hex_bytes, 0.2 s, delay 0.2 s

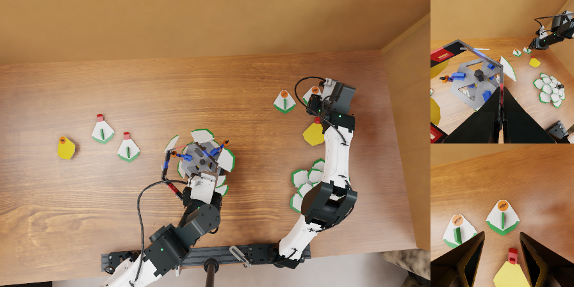R 388 1040 282, 10 87 49, 98 0 -19, 56. L 0 833 1, 34 62 71, 94 -19 -28, 4. Camera 1115, 1 99 12, 100 -1 0

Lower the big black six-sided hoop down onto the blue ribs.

8008008008008008006B08648728618866BF8A2FFF
